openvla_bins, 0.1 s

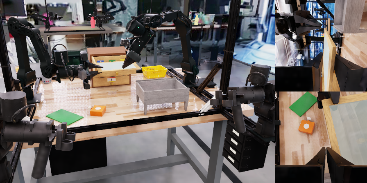R -63 -122 1148, -57 78 24, -9 -35 93, 0. L -176 -108 1165, 96 -11 27, 0 93 37, 16. Camera 503, 0 -93 -36

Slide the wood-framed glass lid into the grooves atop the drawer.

127 130 135 128 128 128 0 128 127 128 128 128 128 55
